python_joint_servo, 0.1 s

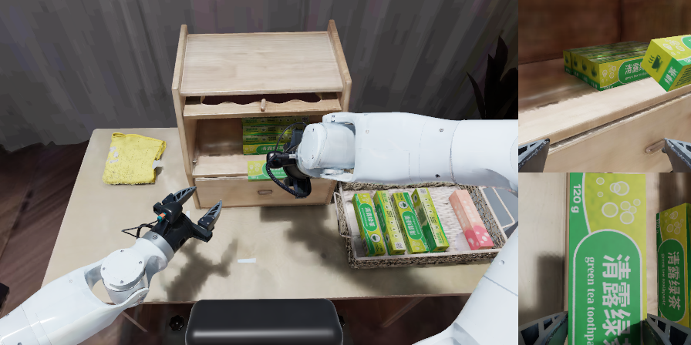R joints 41 -60 -51 -108 69 28 16, 487 -69 244, 41 26 -87, 90 4 43, 42. L joints 88 -20 -49 -126 -54 -5 17, 430 121 207, 83 -51 -20, -52 -85 0, 70. Camera 1 3 910, 58 -1 -81, -1 -100 0
right.servo_j([0.716, -1.051, -0.895, -1.883, 1.197, 0.480, 0.277])
right.gripper.move(0.042)
left.servo_j([1.531, -0.347, -0.857, -2.202, -0.937, -0.086, 0.304])
left.gripper.move(0.070)

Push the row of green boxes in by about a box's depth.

right.servo_j([0.691, -1.049, -0.859, -1.883, 1.185, 0.508, 0.271])
right.gripper.move(0.029)
left.servo_j([1.534, -0.342, -0.857, -2.201, -0.940, -0.089, 0.305])
